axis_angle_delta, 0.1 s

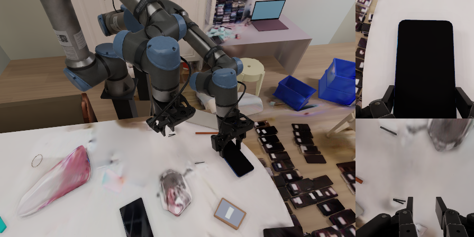R 286 -601 144, -1 0 -100, -79 -61 0, 31. L 527 -601 21, 21 -36 -91, -86 -50 0, 75. Camera 339 -1005 687, -3 65 -76, 100 5 0

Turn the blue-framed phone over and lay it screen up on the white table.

right position: 0.0 0.0 0.0; rotation: 0.20 0.97 -0.10 0.1; gripper: 3.1
left position: 0.0 0.0 -0.8; rotation: 0.89 -0.35 -0.29 0.1; gripper: 3.5
